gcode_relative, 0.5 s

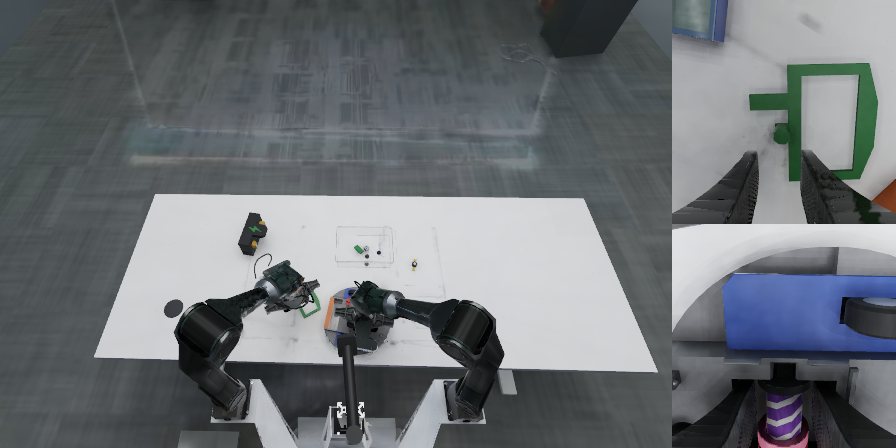R 183 -45 41, 0 0 -100, 19 98 0, 32. L 245 156 59, 9 4 -100, 50 -87 1, 24. Camera -110 8 1059, 53 2 -85, 1 -100 -2

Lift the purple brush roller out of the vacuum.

T1 G91 G1 X-0.2 Y-0.1 Z-0.5 A0.1 B0.0 C0.1 S0.0
T2 G91 G1 X0.0 Y0.0 Z0.0 A0.0 B0.0 C0.0 S24.1
